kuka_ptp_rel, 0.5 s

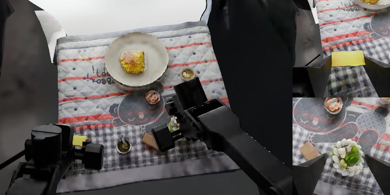R joints 18 108 70 -32 0 0, 390 -124 42, 32 11 -94, 31 -95 -1, 81. L joints -12 93 41 3 0 0, 378 167 43, 63 -15 -76, -22 -98 1, 55. Camera 153 0 766, 42 -5 -91, -10 -100 0

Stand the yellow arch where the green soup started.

R: GRIP(82.5)
L: PTP_REL {A1 -0.17, A2 2.42, A3 -1.48, A4 4.00, A5 -0.18, A6 -0.20}
L: GRIP(47.6)
